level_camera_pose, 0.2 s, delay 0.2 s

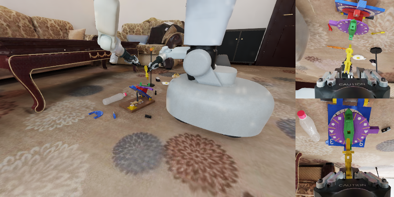R -6 211 1033, -61 45 -66, 75 5 -66, 14. L -71 148 954, 53 55 65, -82 12 56, 36. Camera 474, 0 41 91, 100 0 0
R499553508439545434575505434014 L482537488553555565418512556036

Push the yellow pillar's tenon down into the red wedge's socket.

R499553508439545434575505434000 L488538495556548567424497565037
